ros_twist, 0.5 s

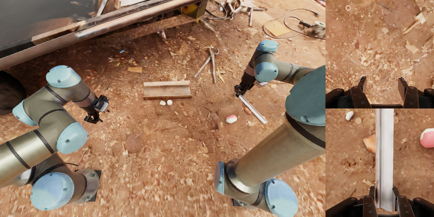R 522 -471 59, -19 -7 -98, -37 93 1, 31. L 324 319 143, 0 0 -100, -94 33 0, 56. Camera 70 4 759, 44 1 -90, 2 -100 0

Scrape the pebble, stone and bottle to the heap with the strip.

right_twist: {linear: {x: 0.031, y: -0.106, z: -0.064}, angular: {x: 0.14, y: -0.23, z: 0.49}}
right_gripper: {position: 0.000}
left_twist: {linear: {x: 0.000, y: 0.000, z: 0.000}, angular: {x: 0.00, y: 0.00, z: 0.00}}
left_gripper: {position: 0.056}
